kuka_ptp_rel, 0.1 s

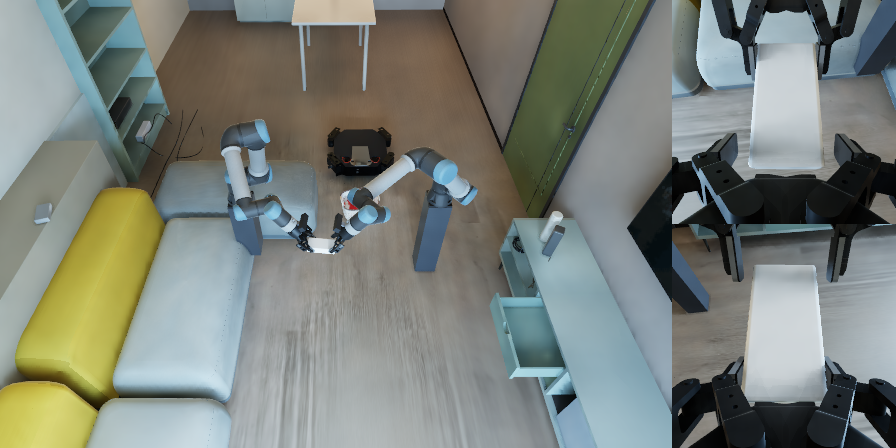R joints -162 -69 93 -131 -56 -60, 548 -133 717, 6 61 -79, 99 -11 -1, 62. L joints -231 -49 60 -127 -115 40, 560 -41 733, -8 -57 -82, -99 12 1, 85. Camera 1858 -15 2311, -67 0 -74, 0 100 0

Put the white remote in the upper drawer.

R: GRIP(21.8)
